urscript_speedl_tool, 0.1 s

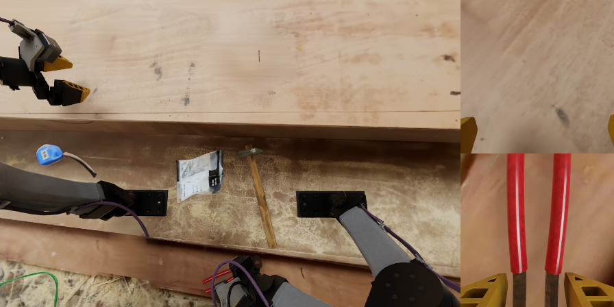R 15 636 -283, -37 92 -17, -43 -1 90, 39. L -419 423 281, 51 77 38, 61 -1 -79, 93. Camera 616, -1 98 17, 100 1 0

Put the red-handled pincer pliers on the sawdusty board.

speedl(in_tool([0.014, 0.003, -0.154, -0.02, -0.08, 0.00]), a=5) # right
rq_move(255) # right
speedl(in_tool([0.000, 0.000, 0.000, 0.00, 0.00, 0.00]), a=5) # left
rq_move(0) # left
